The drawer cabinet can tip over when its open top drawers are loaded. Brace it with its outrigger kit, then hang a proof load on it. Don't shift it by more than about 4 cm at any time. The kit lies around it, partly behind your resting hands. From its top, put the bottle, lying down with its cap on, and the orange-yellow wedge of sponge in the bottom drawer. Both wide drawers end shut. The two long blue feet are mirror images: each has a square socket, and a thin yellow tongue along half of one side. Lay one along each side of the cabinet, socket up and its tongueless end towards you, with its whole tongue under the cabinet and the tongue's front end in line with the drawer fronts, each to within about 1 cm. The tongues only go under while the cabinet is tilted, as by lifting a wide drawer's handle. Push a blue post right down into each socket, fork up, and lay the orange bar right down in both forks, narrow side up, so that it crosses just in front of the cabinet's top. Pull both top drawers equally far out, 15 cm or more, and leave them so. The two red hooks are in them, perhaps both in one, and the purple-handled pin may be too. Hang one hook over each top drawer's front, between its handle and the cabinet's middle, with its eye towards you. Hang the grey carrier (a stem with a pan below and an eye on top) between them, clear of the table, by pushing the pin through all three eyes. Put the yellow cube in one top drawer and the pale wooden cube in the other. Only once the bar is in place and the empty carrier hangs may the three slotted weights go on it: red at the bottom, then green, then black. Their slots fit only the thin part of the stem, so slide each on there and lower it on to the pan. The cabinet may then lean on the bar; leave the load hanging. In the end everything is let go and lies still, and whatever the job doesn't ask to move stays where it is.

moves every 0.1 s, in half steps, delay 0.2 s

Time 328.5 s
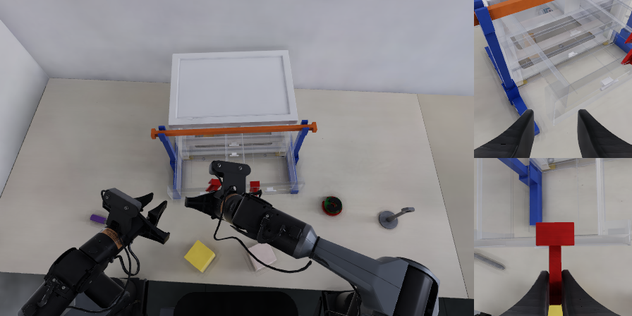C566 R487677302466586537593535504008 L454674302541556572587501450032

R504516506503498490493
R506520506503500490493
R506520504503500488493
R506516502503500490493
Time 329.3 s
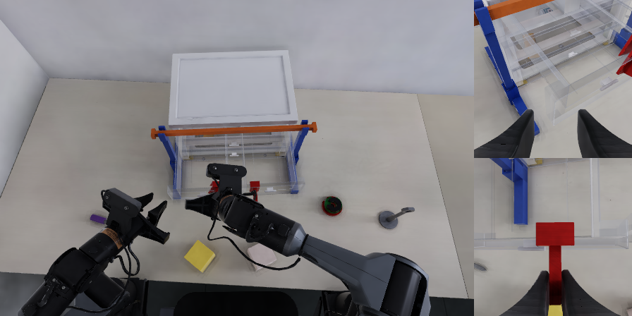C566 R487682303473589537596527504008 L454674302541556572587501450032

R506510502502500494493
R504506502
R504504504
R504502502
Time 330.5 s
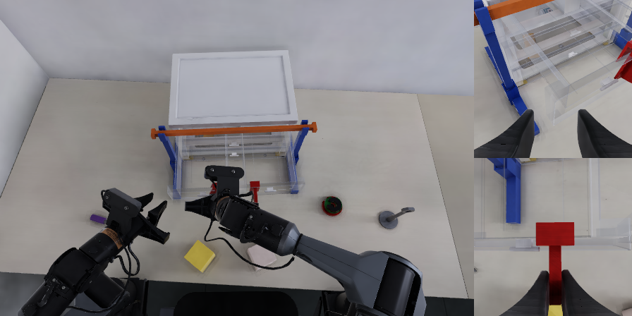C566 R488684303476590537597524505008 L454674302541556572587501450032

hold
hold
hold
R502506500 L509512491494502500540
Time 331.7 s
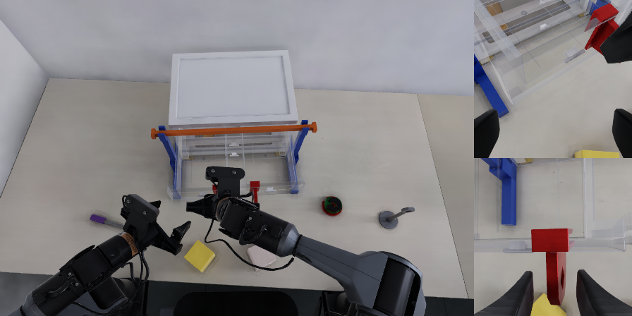C566 R488686303478590538597522504032 L464684294546569555581492442087

R505466486 L519564443475504518500
R507460484 L513558449477502517500
R516452473498498504540 L507558447481502521500
R524450464494496506540 L505560444483502525500
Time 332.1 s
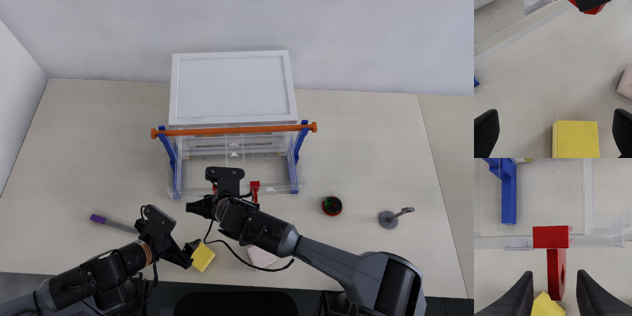C566 R489683302478590538598522504032 L469694285544579542579488440087

R522460467494496504540 L501550454487500521500
R534496460490494503522 L494540462493498518500
R543528457488490503509 L492536466497500516500
R547542457488490503500 L490534469499500518500
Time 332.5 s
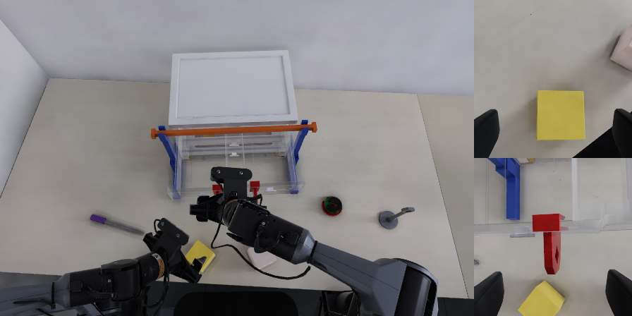C566 R493677298476590537597524505086 L471701276537586534578491438087

R550544463496488500500 L489526479501498514500
R554544471504488498500 L489520487501498512500
R557542476508488496500 L487516491503498510500
R550544469512484493500 L488514495503498510500
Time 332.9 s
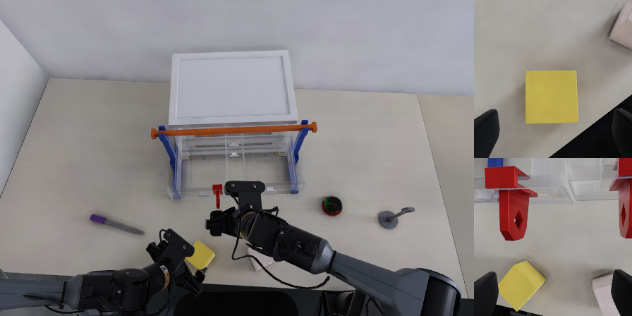C566 R502685291476592531597522509087 L471705271533589533577495437087

R546544459515482489500 L488510499502496508500
R541546449515480489500 L488508501502496508500
R526530464512488493500 L488508503502498508500
R524532464510486493500 L488506503502498508500
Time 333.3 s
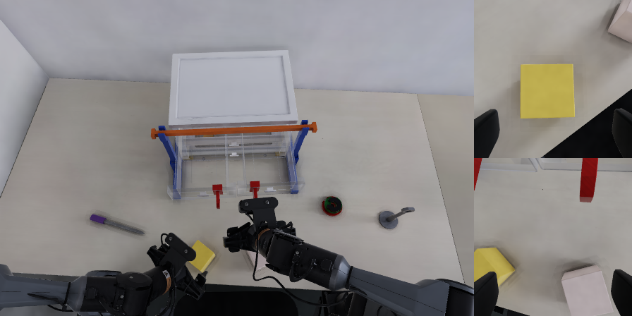C566 R511694284480592535597514520087 L471706270532589533577496437087

R522536461510482493500 L490506505502498506500
R525544456509480491500 L490504505502498506500
R522536465508484494500 L490504505502498506500
R518528471506486496500 L490504505502498506500
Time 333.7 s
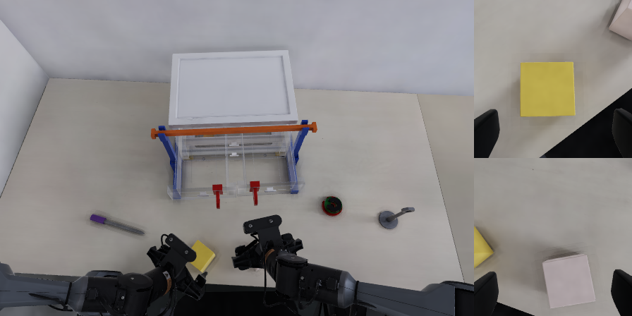C566 R516700278482591538595506529087 L471707270531589533577497436087

R515522475504488498500 L490504505502498506500
R513520477504490500500 L490504505502498506500
R511518481504490500500 L490504505502498506500
R509514485502492500500 L492504504
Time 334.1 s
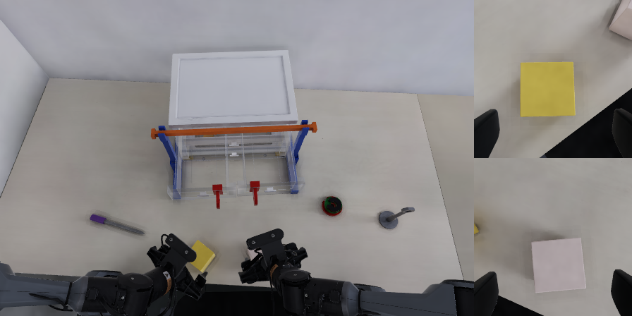C566 R519705273483590539593502536087 L471707270531589533577497436087

R507512488502494500500 L494502502
R504506492
R506506492500496500500
R505508490500494500500
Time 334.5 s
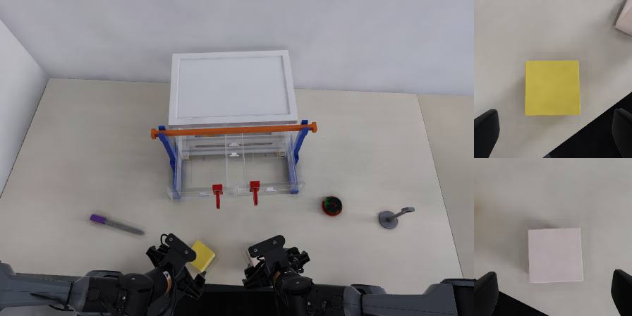C566 R520707271483590540592500540087 L470707270529590534577499437087

R507510488502494500500
R506508492
R504504496
hold
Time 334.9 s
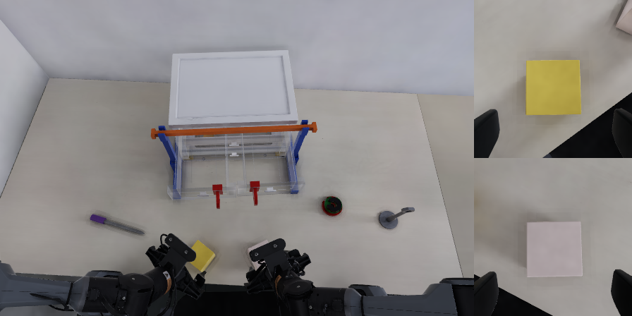C566 R521709270483590540591499542087 L470707270529590534578499437087

hold
hold
R496522508 L506518508
R491544519 L511538515
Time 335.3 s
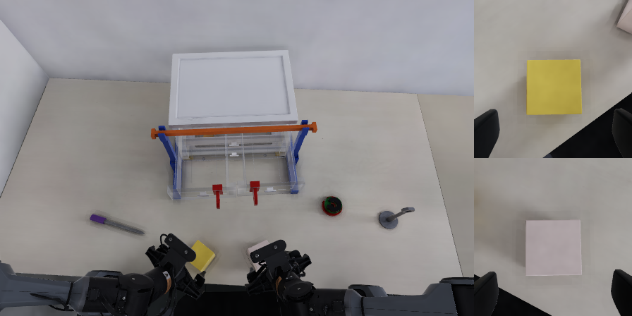C566 R521709270482590540591499542087 L470707270528590534578499437087

R486562527498498500500 L520558525500498498500
R486570533 L528566526
R488564529 L530560524498500494500
R489558525 L527550518498500494500
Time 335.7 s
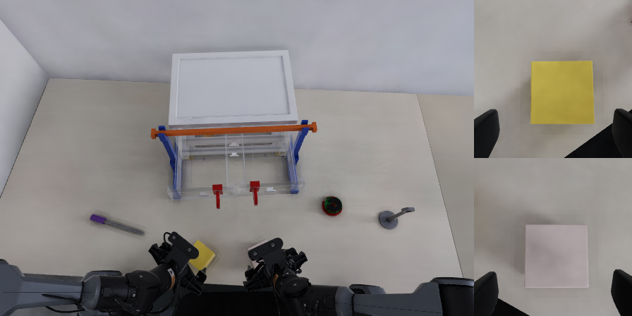C566 R519717273481590539590500544087 L470716274525590536578503438087

R493544520 L523540515498500494500
R497536516 L519532511498500494500
R501526512 L512522507
R503520510 L508514504
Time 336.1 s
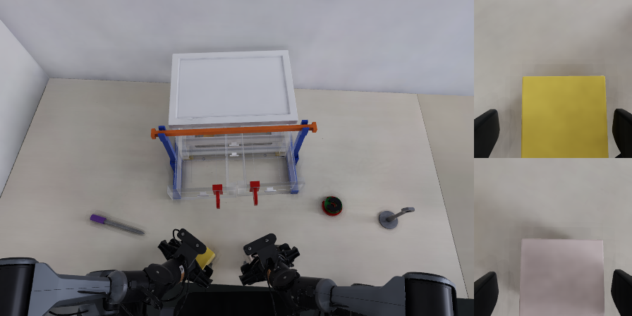C566 R517724276479590539589501545087 L473724277526590536578503438087

R504514508500502498460 L506508502
R506510506500502498460 L504508500
R506508504500502498460 L504506500498498498460
R506506502500502496460 L502504498496498498460
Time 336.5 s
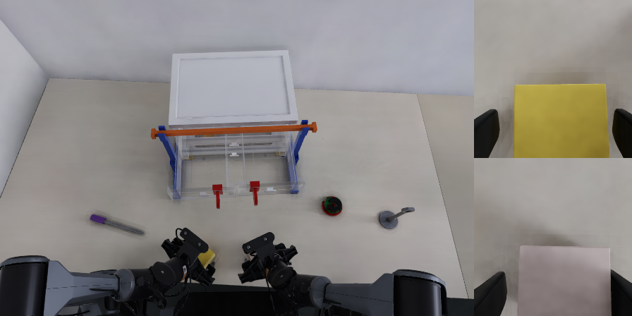C566 R516726277479590539589501545060 L474725278527590535578501437087

R506506502498504496460 L502502498496498498460
R506508502498502496460 L502502498496500500460
R506508502 L502502498498500500460
R506506502 L502502498498500500460
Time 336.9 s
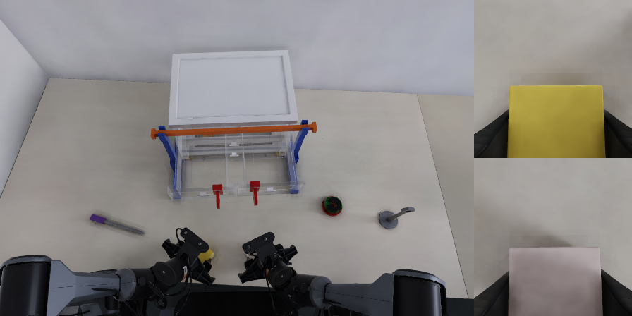C566 R516726277479590539589501545060 L475725278527590535578501437060

R506506502
R506506502
R506494502
R506482502
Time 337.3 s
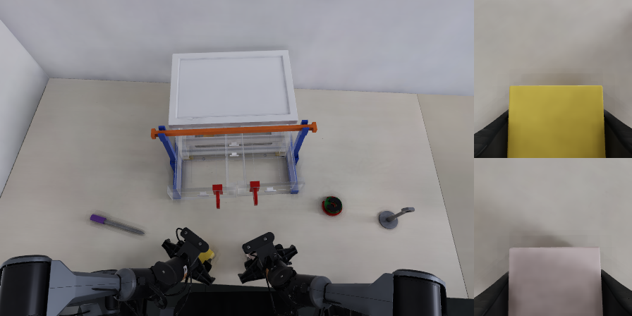C566 R516726277479590539589501546060 L475725278527590535578501437060

R506456504 L500494500
R504432508 L502486498
R507418524504506500490 L502474498
R514416535506508498490 L502462500
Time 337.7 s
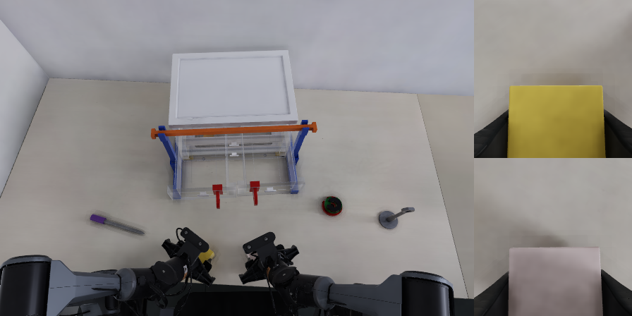C566 R517721277480590538589501545060 L474725277526590534578501437060

R517420541506510498490 L506454504
R523406549506508496490 L511426515504496494490
R527392554506508496490 L514402525506492494490
R536378558504508498490 L514376539508488494490
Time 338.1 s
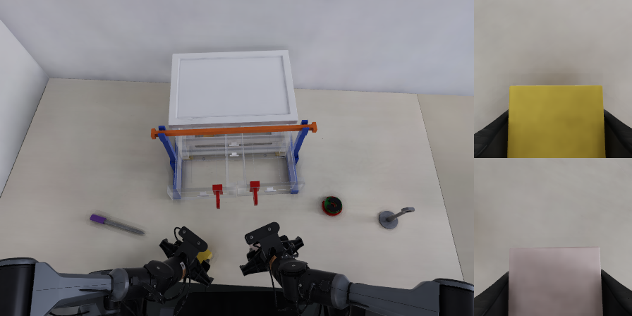C566 R519708283482589543591499542060 L474720277526590534578501437060

R537376556504508498490 L509364548508484494490
R539376554504506500490 L503358552508484494490
R537376552 L499356550506486494490
R524378559504500504490 L493356549506488492490
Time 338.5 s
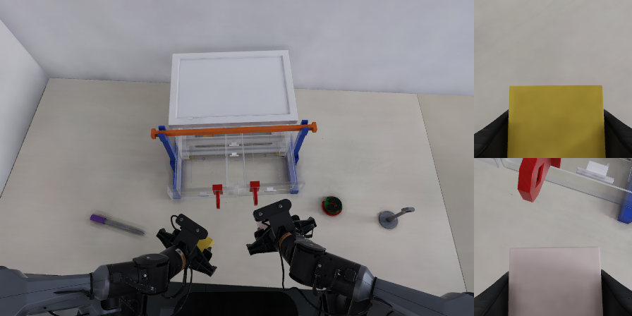C566 R524688293485587547593496537060 L475701285524588540583502445060

R510380564504498508490 L491354547505488490490
R496412570504498508490 L493370545505490490490
R487448577 L497386542505492490490
R481474581500498502490 L501400542505494490490
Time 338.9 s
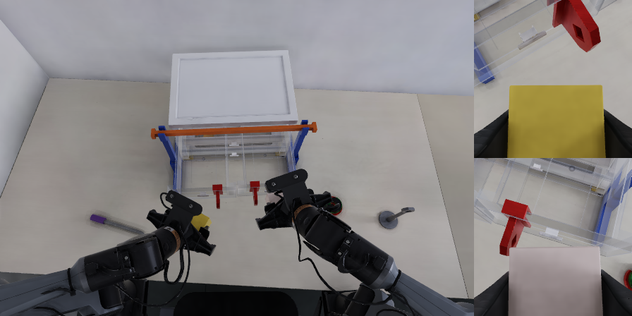C566 R527669303483585550593498536060 L475680293523587544587501451060

R484486559 L502430528506496492490
R482488561502498504490 L507452544504494496490
R478488571504498506490 L510464564504492498490
R475486588504496508490 L515464581506490498490
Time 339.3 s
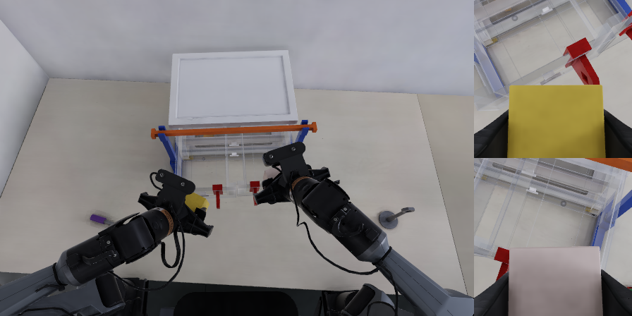C566 R526667314484586549593497536060 L474669299524585546589499455060

R480488567504496508490 L514468561506494496490
R481500553502498508490 L516472563508494494490
R481512547500500506490 L516474573507494492490
R479520551498500506490 L519472589509494491490
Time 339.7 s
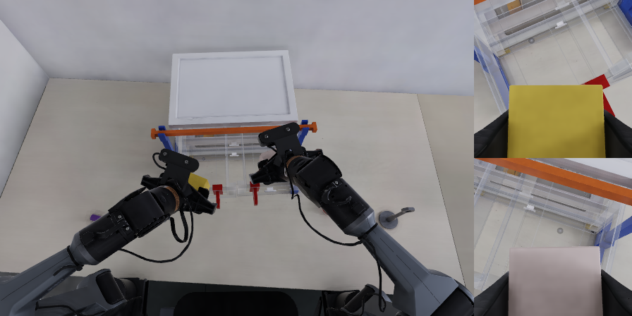C566 R523668324482585549593498536060 L475667309519586547592501460060

R482512541 L518472569509496491490
R488526527494504502490 L518488567506494492490
R491542517490508501490 L518504569504492492490
R493542512490508501490 L518504563502492492490
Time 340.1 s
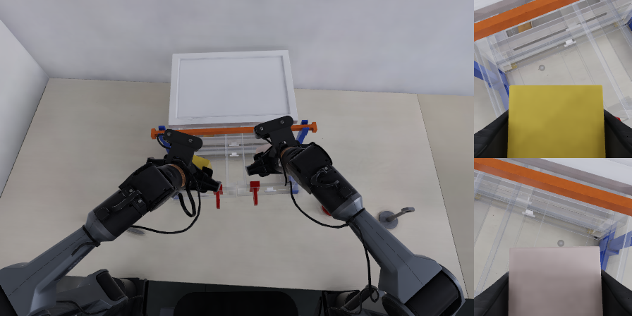C566 R522673329483587547593499535060 L476667321517586548593502464060

R494540508492508500490 L515518541500490496490
R494534506496506500490 L511522521498488496490
R494530506 L511526511496488498490
R494520508500502502490 L507518510498490498490
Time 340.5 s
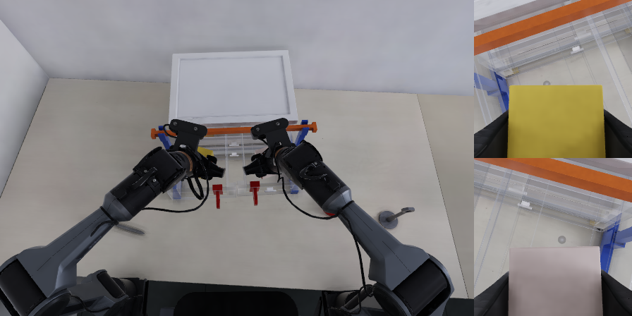C566 R522680330487590542595500532060 L478674327514588545595501470060

R494514508 L506516508500494498490
R494508508 L506512506502496498490
R494508508 L506512506502496498490
R494506506 L506508508
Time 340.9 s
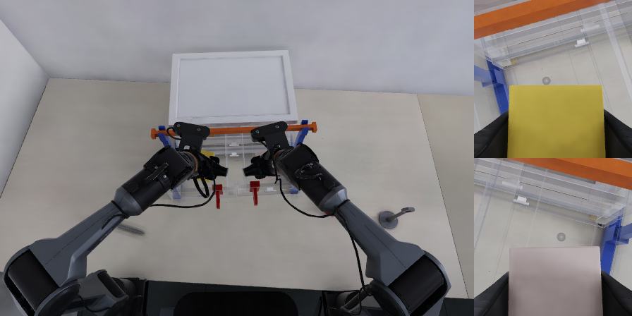C566 R522683330487590541595499531060 L478679328510590542597501475060

R494506506 L506506508504498498490
R496502506 L506498508506498498490
R496500508 L506498508506500498490
R496498508 L506500506506500496490
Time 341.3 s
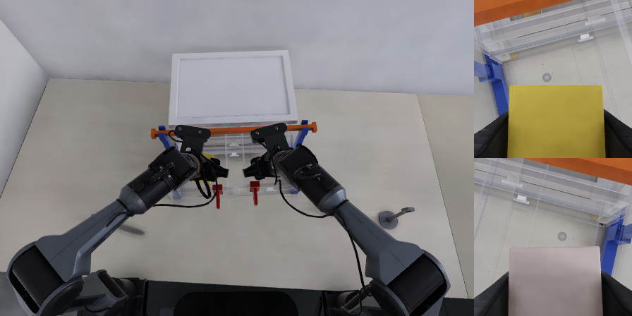C566 R522685330487590541595500531060 L478682328509591540597501477060

R494498508 L508502506508502496490
R494498506 L508496506508502496490
R496498506 L506490508508502496490
R496498508 L506490504506500498490
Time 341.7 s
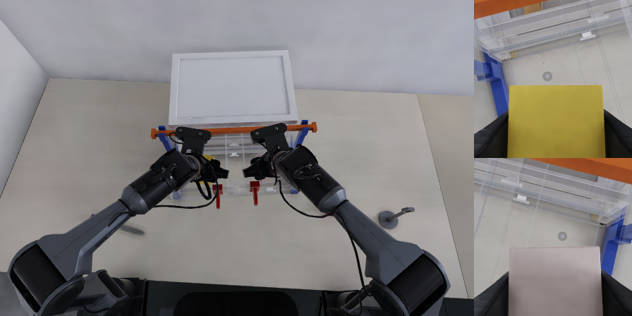C566 R522685330487590541595500531060 L478684328509591541597501477060

R496498508 L506490504
R496496508 L506490504
R494498506 L506490504
R494496506 L504490504
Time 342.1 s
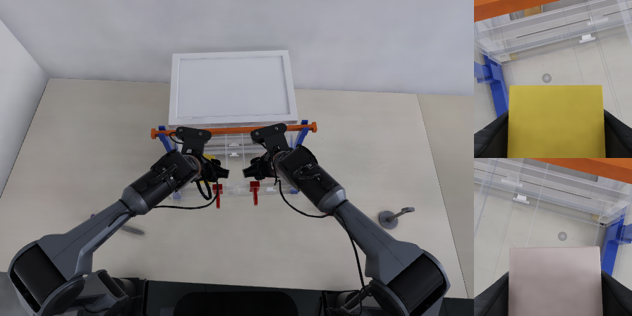C566 R522685330487590541595500531060 L478684328509591541597501477060

R496496506 L504490504
R496498508 L504490504
R496498508 L504492504
R496496506 L504492504
R496496506 L504492504
R496498506 L504490504
R496498506 L504490504
R496498506 L504492502
R496496508 L504492502
R496496508 L504492502
R496496506 L504492504
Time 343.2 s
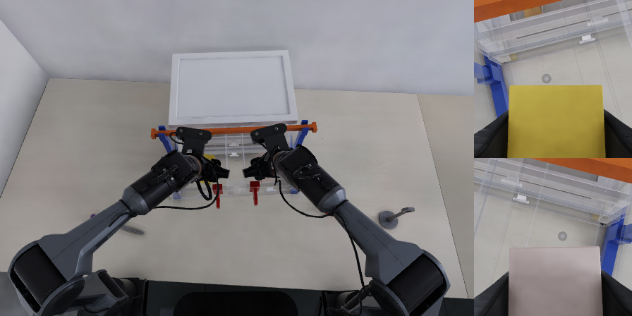C566 R521685330487590541595500531060 L478684328509590542597501477060

R496496506 L504490504
R496496504 L502492502
R496496504 L502492502
R496496504 L502492502
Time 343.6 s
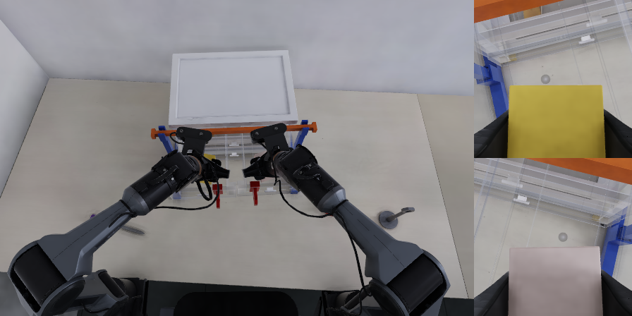C566 R521685330487590541595500531060 L478684328509590542597501477060

R496496504 L502492502
R496496504 L502492502
R496496504 L502492502
R498496504 L502492502
R498498502 L502492502
L500494502
L500494502
L500494500
R500498500500500500515 L500494500500500498514
R500498500500500500515 L500494500500500498514
R500498500500500500513 L500494500500502498513
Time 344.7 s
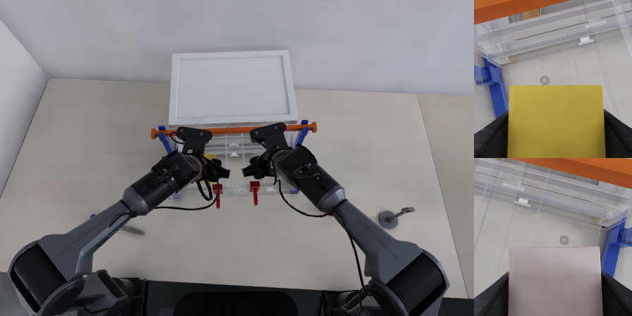C566 R521685330486590542595500531061 L478684329509590543597501477060

L500494500
L500496500
hold
R502478494 L498472498502502498500
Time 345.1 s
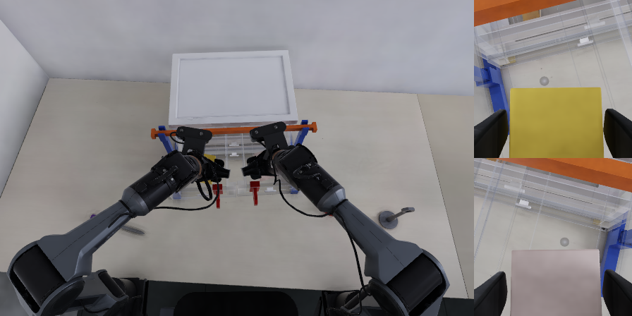C566 R521684331486589542595500531073 L478683329510590543597501476073

R504454492 L496448494506504496500
R513428487 L487424489506504496500
R521412483498502502500 L477412483506504496500
R547440487503506512500 L455442481498492496500
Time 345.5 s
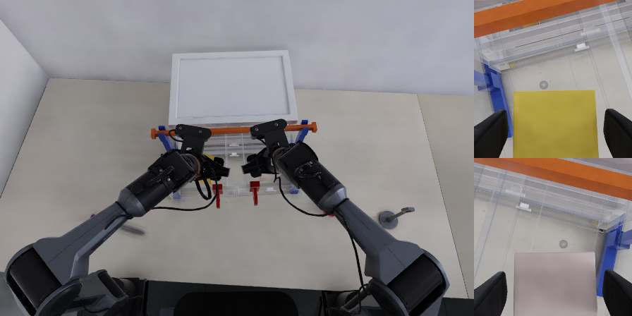C566 R521679331486589543595500530073 L478677329512588547597500475073

R572476494505510520500 L435476484492480494500
R578504499507512522500 L427502486488472495500
R578516503511514523500 L421516485486468495500
R578516503515516523500 L419522481484466495500
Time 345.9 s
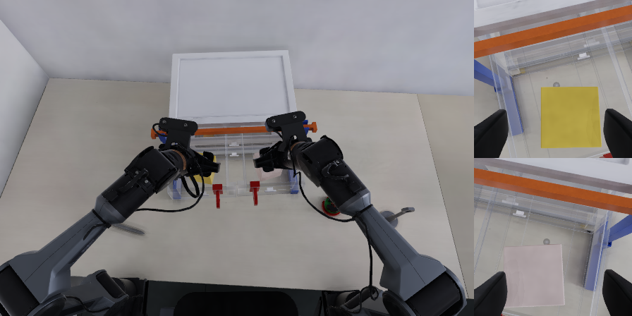C566 R531672330482587546597506525073 L471668328512586549598497480073

R572514504515516523500 L425520483484468495500
R572516502517518521500 L425520481486468493500
R574520501521520521500 L423522479486466493500
R566520500519518517500 L431522478486468493500
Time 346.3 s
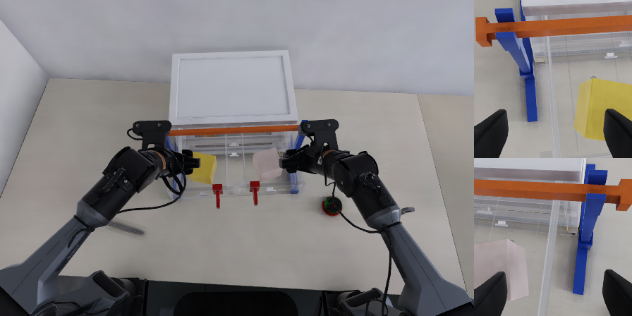C566 R543675331477581555597516517073 L459670327507588546600493497073

R562532498519520515500 L437530480486468495500
R560542496517522513500 L441538478484468495500
R560550496517524511500 L443544477484468495500
R564552492516526507469 L443548477484468493469
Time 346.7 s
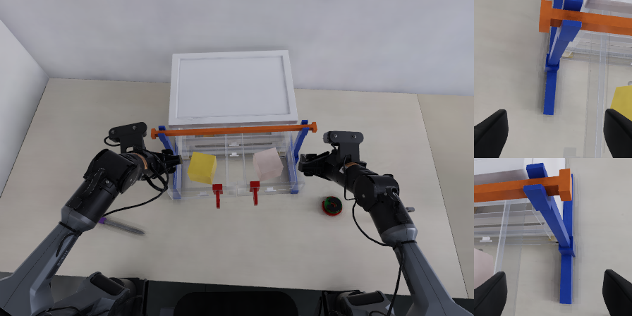C566 R554681330478573565597523508073 L448673325502590543599491515073

R566552490516530503469 L443552479484468493469
R563548488514530501482 L449548481486470493481
R565548484512532497500 L451550481488468493500
R569550480510534493500 L451550481488466493500
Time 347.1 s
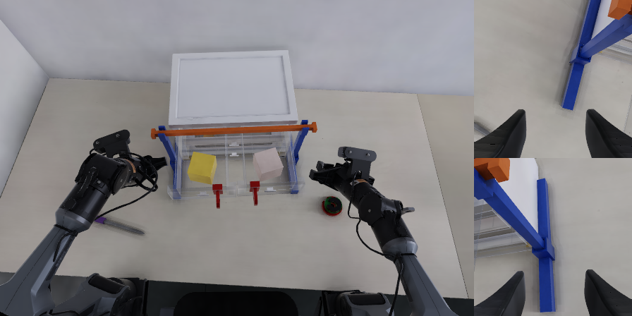C566 R563690328486567572597525496043 L438681322497593536594491532043

R565546480509532491500 L453548483490468493500
R567546476509534491500 L451550481488466493500
R571548474507536492500 L449552479488466493500
R561544474506532494500 L455548481488468495500
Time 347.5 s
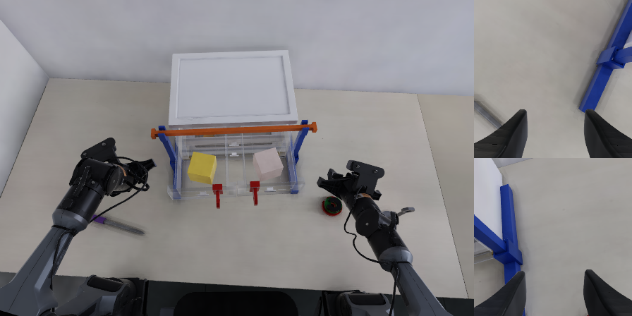C566 R573697325501563577596521482043 L430688320493595531587491548042

R560546468504536494500 L453554479488466495500
R564546464504540494500 L446560475486462493500
R552540467502534494500 L454554477488470495500
R552536463498532492500 L452556475486468493500
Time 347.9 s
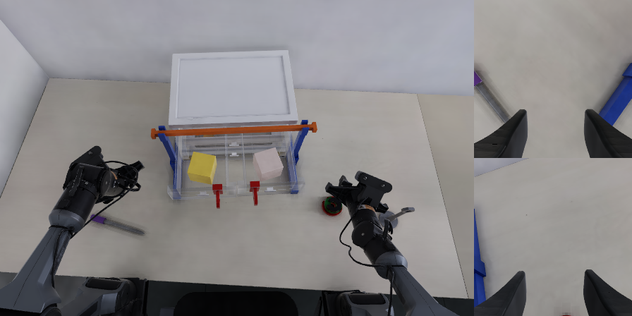C566 R583704321518560578591519464043 L421695318490596525577492563042

R550534459495534490500 L450558473486464493500
R544530463496530492500 L456552477488468493500
R545530457493534490500 L456554473488466493500
R545530453493536488500 L450558469488464493500
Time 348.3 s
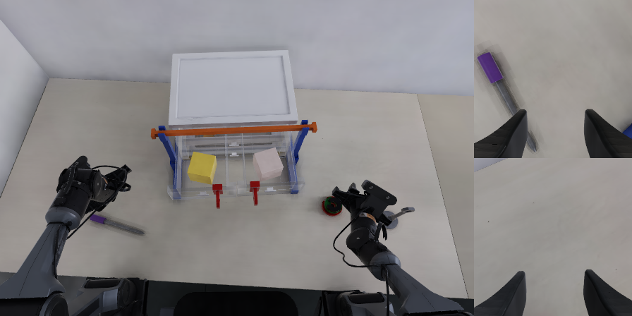C566 R590708316534559573584515448043 L413703314488598518564494576042

R539526458493530490500 L458550472490468495500
R541524453491532491500 L460550470490470495500
R537520456491530491500 L462546472490470495500
R535520454491530491500 L462546470490472495500
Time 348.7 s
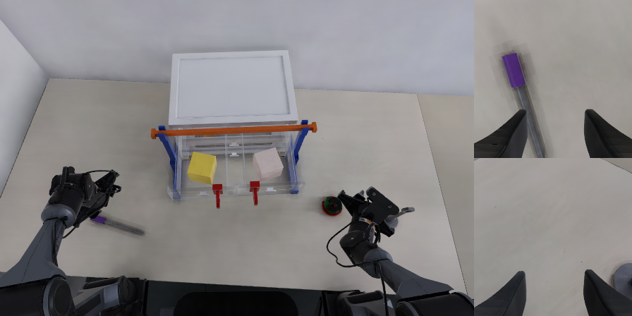C566 R595711312548558566576511435043 L406709311487598513551496586042

R526516462492520493500 L476534475492480494500
R524512464492520493500 L481528479494484494500
R524512464491520491500 L483526479494486496500
R524512462491520491500 L485526481492486496500
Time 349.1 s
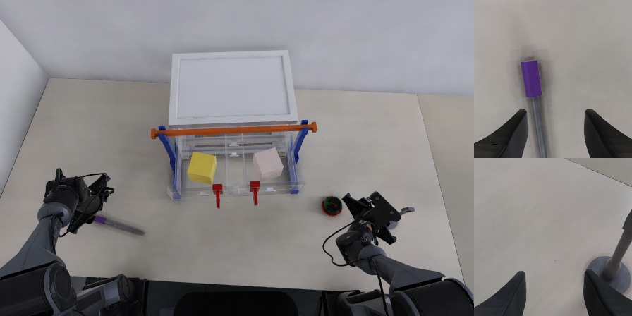C566 R599712307558557558567507426043 L400714309487599509541497591042

R522510467494518492500 L489524481492486494500
R516508473494514494500 L491520483494490496500
R515508475494512494500 L493516484494492496500
R515506475494514494500 L497516484494494496500
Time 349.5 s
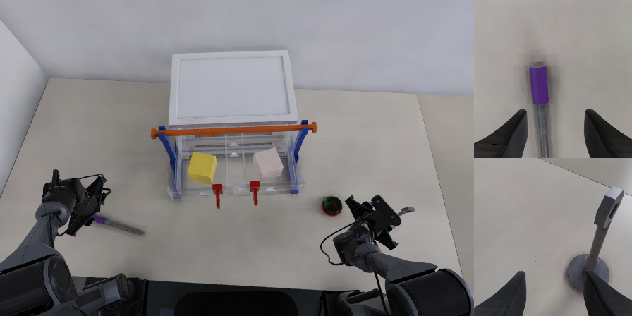C566 R602713303565556551560503420043 L398716308487599507535497594042

R515506475496514494500 L497516484494494496500
R511506479496512494500 L497514484494494496500
R509504483496508496500 L499512486494494496500
R507504484498508496500 L501512486494496496500
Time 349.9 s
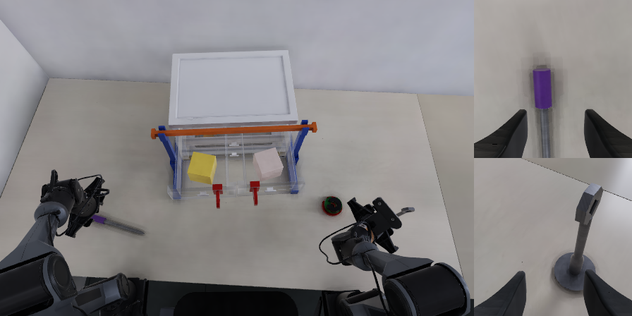C566 R603714301569555546556500417043 L397717307487599507534498594042

R507502488498506498500 L501510486494496496500
R505502490 L501510486494496496500
R505504490 L501510488494496496500
R504502492 L503510488494498496500
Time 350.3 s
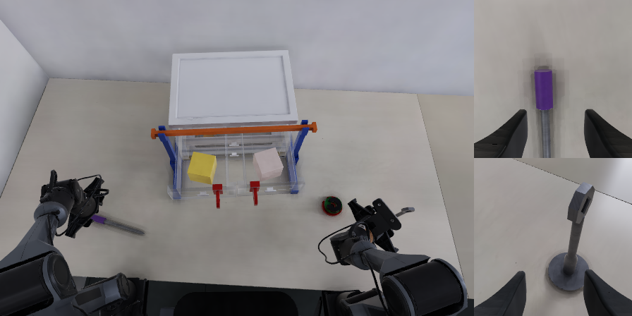C566 R604714300571555545554499416043 L397717307487599507533498594042

R504502492 L503510488494498496500
R506502492 L501510488494498496500
R504502492 L501510488494496496500
R504502492 L501510488494498496500
R504502492 L501510488496498496500
R504502492 L503508488496498496500
R504502492 L503508488496498496500
R504502492 L503510488494496496500
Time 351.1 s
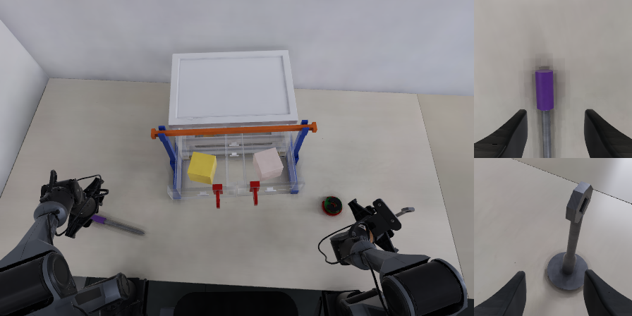C566 R604714300571555544554499416043 L397718307487599507533498594042

R504502492 L503508488494496496500
R504502492 L503508488494498496500
R504502494 L503508488494498496500
R504502496 L503508488494498496500
R502502496 L503508488494498496500
R502502496 L503508488494498496500
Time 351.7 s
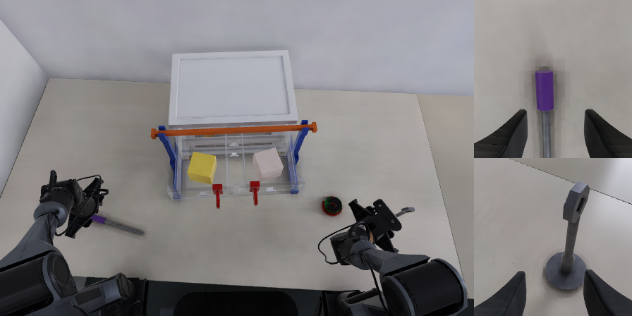C566 R604714299571555544553499415043 L397718307487599507533498594042

R502502496 L503508488494498496500
R502502496 L503508488496498498500
R502502496 L501506490
R502502496 L502504492
R502502496 L502502494
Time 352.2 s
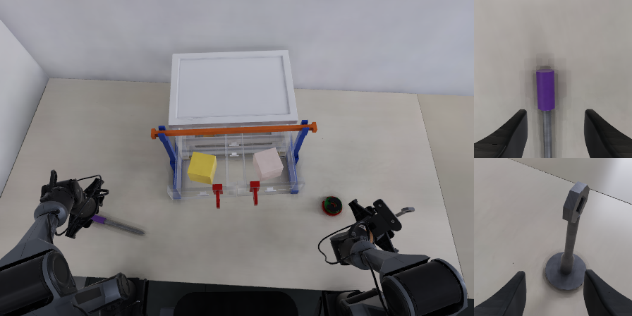C566 R604714299571555544553499415043 L397718306488599506533499594042

R502502496 L502502494
L502502496
L502502496
L502502496
L500502494
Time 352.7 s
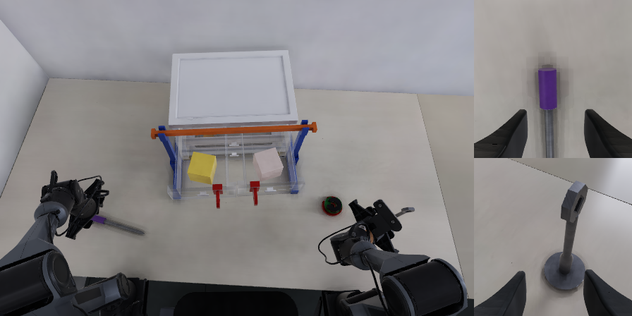C566 R604714299572555543553499415043 L397718306488599505533499594042

L500502494
L496524494498496498500
L492546494
L490560497
L488562501502496500500
L488554505
